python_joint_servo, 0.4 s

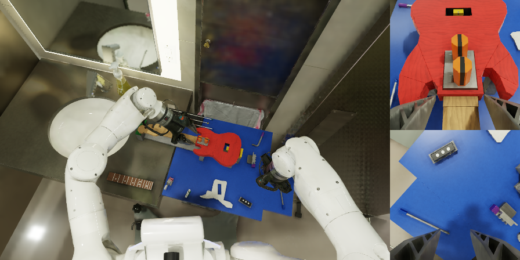R joints -79 56 79 -125 40 -14 63, 278 -329 188, 6 -5 -100, 88 48 3, 26. L joints -9 -73 29 -50 -70 -4 -73, 491 -56 94, -22 -67 -71, -95 31 0, 51. Camera 40 -39 1083, 44 -2 -90, -2 -100 1
right.servo_j([-1.373, 0.970, 1.377, -2.181, 0.699, -0.241, 1.106])
right.gripper.move(0.026)
left.servo_j([-0.149, -1.274, 0.508, -0.878, -1.217, -0.062, -1.273])
left.gripper.move(0.051)

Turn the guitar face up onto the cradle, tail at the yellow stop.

right.servo_j([-1.090, 0.981, 1.144, -2.280, 0.575, -0.327, 1.142])
left.servo_j([-0.168, -1.281, 0.547, -0.883, -1.255, -0.074, -1.263])
left.gripper.move(0.052)
